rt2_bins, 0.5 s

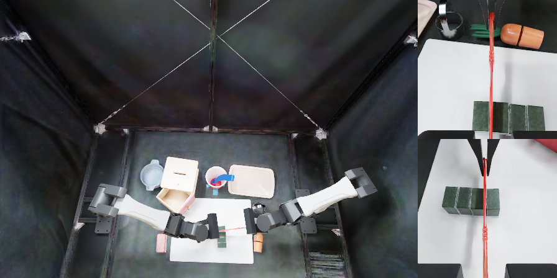R -82 -190 85, -7 64 -77, 100 9 -1, 6. L -98 -21 62, 9 -74 -67, -99 -12 0, 4. Camera -237 0 1246, 44 -1 -90, 0 -100 1

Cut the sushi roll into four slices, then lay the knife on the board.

0 127 128 118 128 128 128 255 128 128 118 128 128 128 255
